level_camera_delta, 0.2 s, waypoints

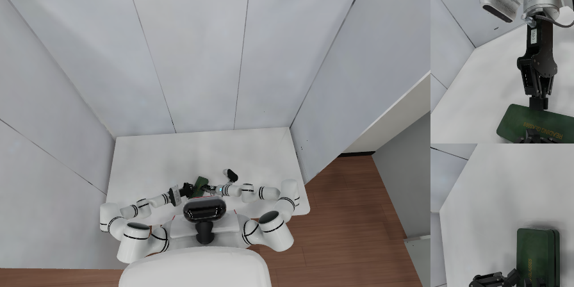R -84 1297 410, -71 66 26, 62 75 -21, 11. L -133 1310 424, 72 50 47, 21 49 -84, 0. Camera 1363, -1 88 48, 100 1 0

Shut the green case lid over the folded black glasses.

R507517494503501508489 L472502512501500501500
